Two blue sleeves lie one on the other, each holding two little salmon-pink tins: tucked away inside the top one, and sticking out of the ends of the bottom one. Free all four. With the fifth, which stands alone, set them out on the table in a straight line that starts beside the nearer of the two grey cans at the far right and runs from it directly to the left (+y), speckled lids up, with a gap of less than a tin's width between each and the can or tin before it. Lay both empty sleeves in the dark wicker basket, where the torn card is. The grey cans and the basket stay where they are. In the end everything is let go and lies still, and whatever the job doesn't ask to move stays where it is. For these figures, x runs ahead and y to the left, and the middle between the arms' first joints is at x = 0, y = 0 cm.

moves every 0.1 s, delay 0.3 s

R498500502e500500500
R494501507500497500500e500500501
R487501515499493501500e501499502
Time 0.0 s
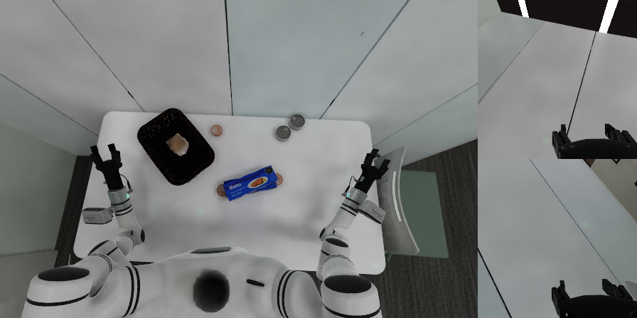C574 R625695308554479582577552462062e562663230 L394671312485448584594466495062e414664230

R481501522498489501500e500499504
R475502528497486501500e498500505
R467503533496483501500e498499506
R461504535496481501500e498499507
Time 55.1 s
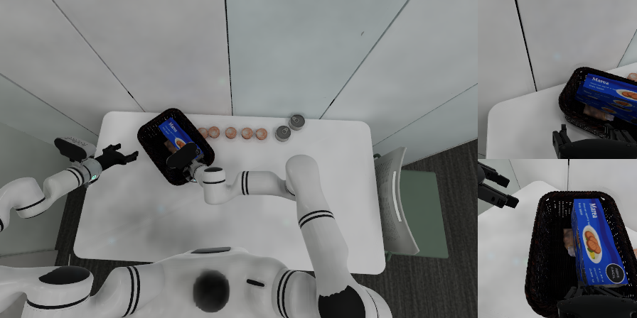C574 R454716308462584537575505566001e537634274 L401699317527574561592500460061e367596234

Re499495503
Re499495503
R500499502
hold
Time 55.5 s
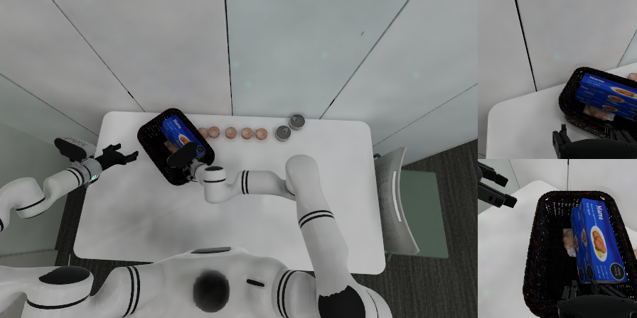C574 R454717308462584537575505566021e537633274 L401699317527574561592500460061e367596234

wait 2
R504492497
R508483493
R509471492496500497500
R510464494493500493500
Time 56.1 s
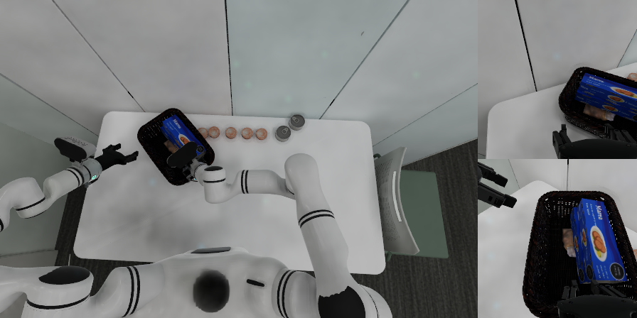C574 R454716308462584537575505566021e537632275 L401699317527574561592500460061e367596234

R505475498496500495500
R502492499
hold
hold
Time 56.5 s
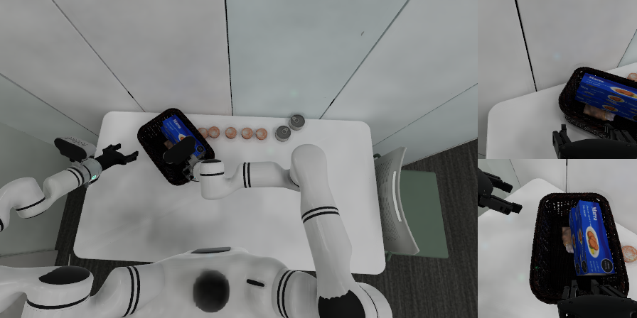C574 R457705305466588532575505565021e538625278 L401699317527574561592500460061e367596234

hold
hold
hold
hold
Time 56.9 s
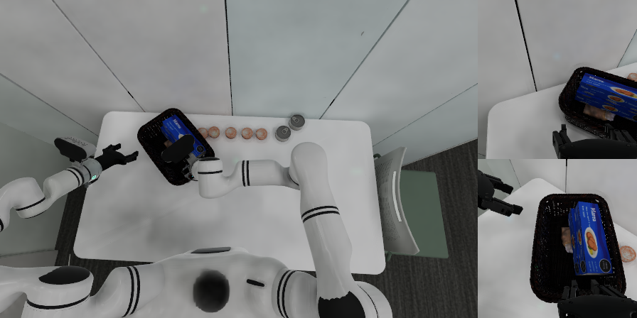C574 R458704305467589532576505565021e537623279 L401699317527574561592500460061e367596234

hold
hold
hold
hold
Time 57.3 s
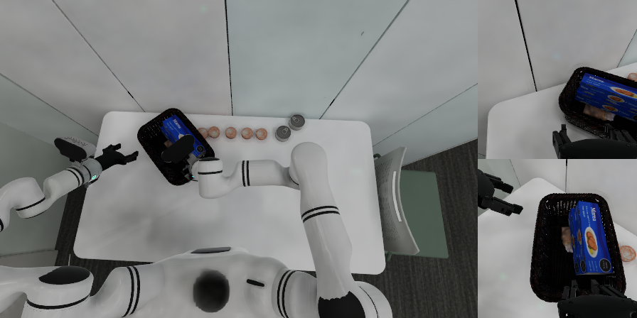C574 R458704305467589532576505565021e537623279 L401699317527574561592500460061e367596234

hold
hold
hold
hold
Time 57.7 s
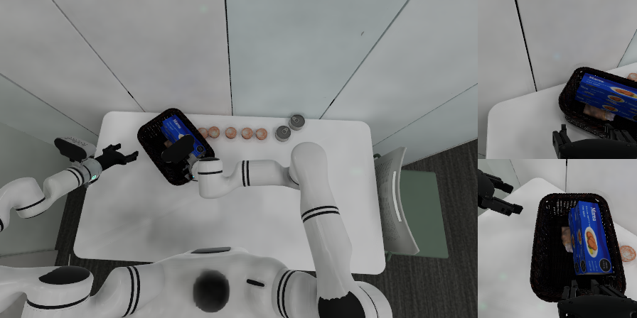C574 R458704305467589532576505565021e537623279 L401699317527574561592500460061e367596234

done
